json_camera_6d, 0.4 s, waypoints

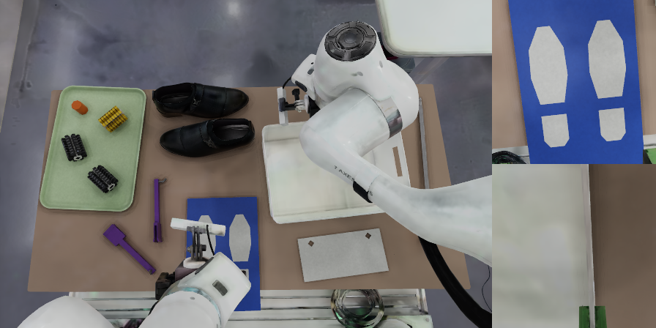R 205 -106 741, 18 19 96, -11 -97 22, 4. L -75 208 578, -1 5 100, 100 -2 1, 82. Camera 847, 0 -23 -97
{"right": {"position": [0.205, -0.106, 0.741], "rotation": [-0.977, 0.149, 0.151, -0.114, -0.970, 0.216], "gripper": 0.004}, "left": {"position": [-0.075, 0.208, 0.578], "rotation": [-0.016, -0.999, 0.052, 1.000, -0.016, 0.008], "gripper": 0.082}}

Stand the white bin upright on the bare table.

{"right": {"position": [0.198, -0.103, 0.751], "rotation": [-0.977, 0.161, 0.136, -0.121, -0.957, 0.265], "gripper": 0.000}, "left": {"position": [-0.075, 0.221, 0.561], "rotation": [-0.017, -0.998, 0.060, 1.000, -0.017, 0.007], "gripper": 0.082}}
